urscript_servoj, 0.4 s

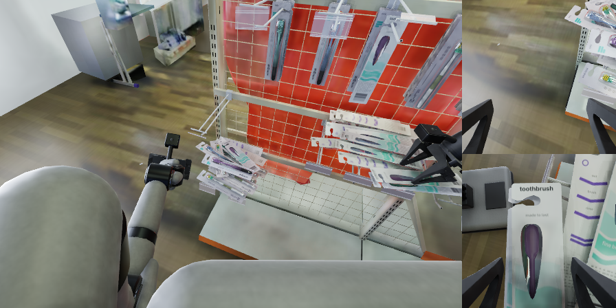R joints 8 83 12 -98 23 -9 -84, 440 -402 850, 2 54 -84, 100 -9 -3, 62. L joints 5 14 -1 -98 0 41 0, 598 272 695, 75 12 -66, -3 -98 -21, 89. Torso joints 707. Base. Camera 62 60 1305, 69 0 -72, 1 -100 0
servoj([0.1348, 1.4544, 0.2103, -1.7115, 0.4028, -0.1499, -1.4683]) # right
rq_move(80) # right
servoj([0.0817, 0.2481, -0.0142, -1.7023, 0.0016, 0.7094, 0.0008]) # left
rq_move(2) # left
set_torso([0.707])
set_base([0.000, 0.000, 0.0000])

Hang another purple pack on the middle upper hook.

servoj([0.0681, 1.4206, 0.1001, -1.6657, 0.3721, -0.1888, -1.4670]) # right
rq_move(75) # right
set_base([0.000, 0.000, -0.0001])
